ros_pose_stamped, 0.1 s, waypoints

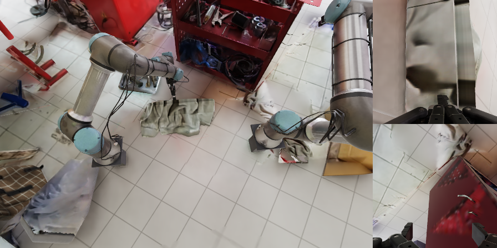R 376 -688 622, 49 1 -87, -2 100 0, 88. L 400 64 65, -71 -5 -70, -70 4 71, 0. Camera -309 30 1194, 40 -3 -92, -10 -99 -1
right_pose: {position: {x: 0.3764, y: -0.6883, z: 0.6219}, orientation: {x: -0.009, y: 0.967, z: 0.001, w: 0.256}}
right_gripper: {position: 0.0876}
left_pose: {position: {x: 0.4004, y: 0.0637, z: 0.0648}, orientation: {x: 0.644, y: -0.659, z: -0.251, w: 0.297}}
left_gripper: {position: 0.0000}

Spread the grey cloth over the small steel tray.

left_pose: {position: {x: 0.3526, y: 0.0658, z: 0.0714}, orientation: {x: 0.642, y: -0.651, z: -0.257, w: 0.313}}
